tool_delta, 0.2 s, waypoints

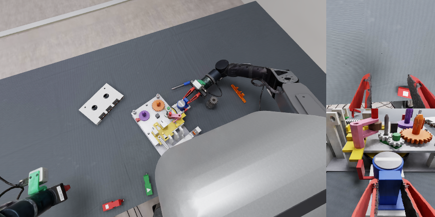R 116 711 334, -76 28 -59, -61 0 79, 21. L -339 597 -53, 0 97 26, 92 -10 37, 36. Camera 773, 0 93 38, 100 0 0

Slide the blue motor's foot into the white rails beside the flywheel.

R501500507500500501479 L500500500500500500501
